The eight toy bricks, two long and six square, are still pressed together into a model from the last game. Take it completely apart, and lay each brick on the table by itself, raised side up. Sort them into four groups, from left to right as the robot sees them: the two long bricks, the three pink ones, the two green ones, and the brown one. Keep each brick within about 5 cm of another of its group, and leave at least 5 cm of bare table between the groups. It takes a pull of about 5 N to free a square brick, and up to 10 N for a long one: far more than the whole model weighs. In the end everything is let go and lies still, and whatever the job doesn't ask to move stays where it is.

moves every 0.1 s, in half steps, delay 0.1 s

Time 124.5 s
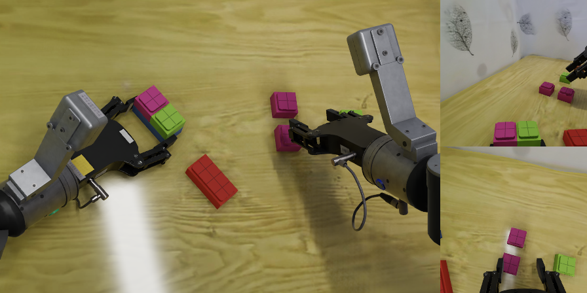C565 R563663326476578558592499540047e649619250 L520675330570528566569500427064e478635208

R372482457500458502500
R373484459500458502500
R385496485502466500500
R395508510502476500500
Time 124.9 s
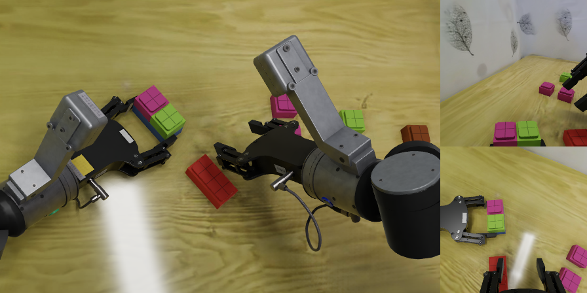C565 R541661319461577550578500563047e640621256 L520675330570528566569500427064e478635208

R422524532502488500500
R444534543
R466540539
R473538529
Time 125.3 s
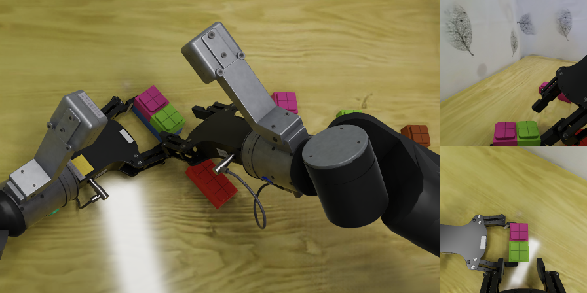C565 R525668325456577547573499569047e629621264 L520675330570528566569500427064e478635208

R486522515
R496506504
hold
hold
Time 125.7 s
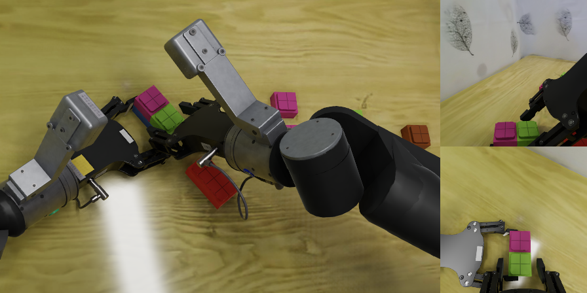C565 R523671327457577547573499569047e626620266 L520675330570528566569500427064e478635208

hold
R500498502500500500460
R500498502500500500460
R500500500500500500465
R502500500500500500470
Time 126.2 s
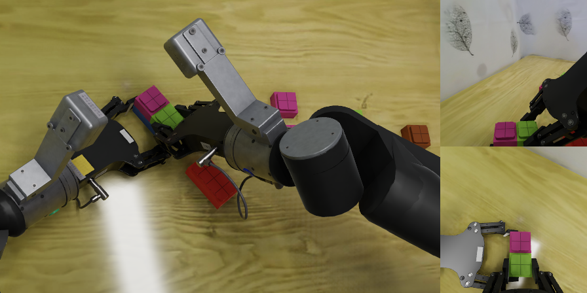C565 R523671327457577547573499569031e626620266 L520675330570527566569500427064e478635208

R502492500500500500470
R500486500500500500470
R500476502
R498470502 L496502502
